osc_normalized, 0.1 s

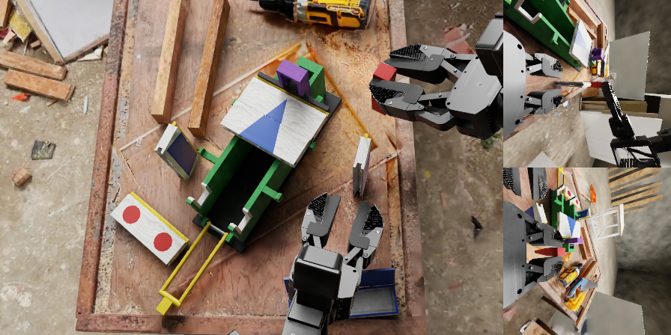R 469 -218 163, 70 57 -42, 63 -77 0, 22. L 337 -119 82, 74 -52 -42, -57 -82 2, 28. Camera 141 -52 849, 36 5 -93, -29 -94 -17

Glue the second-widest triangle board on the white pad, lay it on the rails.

[0.000, 0.000, 0.000, 0.000, 0.000, 0.000, 0.86, 0.007, -0.009, -0.013, 0.000, 0.000, 0.000, 0.33]
